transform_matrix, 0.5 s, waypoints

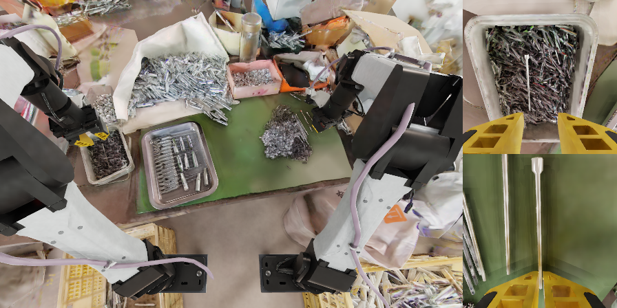R 413 -291 13, -1 0 -100, 40 -92 -1, 2. L 328 381 89, -3 0 -100, 49 -87 -1, 27. Camera 56 7 550, 44 0 -90, 0 -100 0
right matrix: 0.916 0.400 -0.012 0.413 0.400 -0.916 0.001 -0.291 -0.011 -0.006 -1.000 0.013; gripper: 0.002
left matrix: 0.872 0.489 -0.029 0.328 0.489 -0.872 -0.004 0.381 -0.027 -0.011 -1.000 0.089; gripper: 0.027

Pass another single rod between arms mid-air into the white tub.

right matrix: 0.915 0.396 0.079 0.417 0.397 -0.918 0.006 -0.279 0.075 0.026 -0.997 0.080; gripper: 0.000
left matrix: 0.919 0.382 0.095 0.356 0.392 -0.860 -0.328 0.233 -0.044 0.339 -0.940 0.111; gripper: 0.028
